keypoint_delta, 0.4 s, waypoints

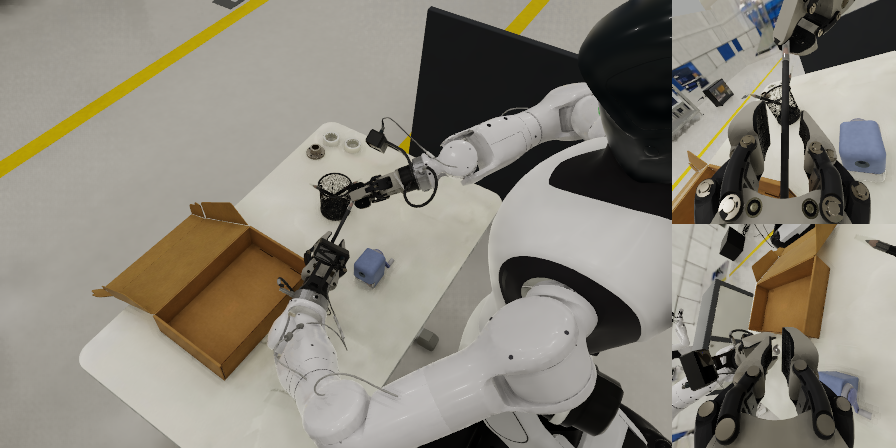R 36 898 824, -93 34 -11, 21 78 59, 10. L -8 951 743, 31 -11 94, 88 40 -24, 31. Camera 1126, 0 77 64, 100 0 0

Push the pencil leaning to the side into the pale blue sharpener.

R500500500502507506498492495 L509499523495497501503501498
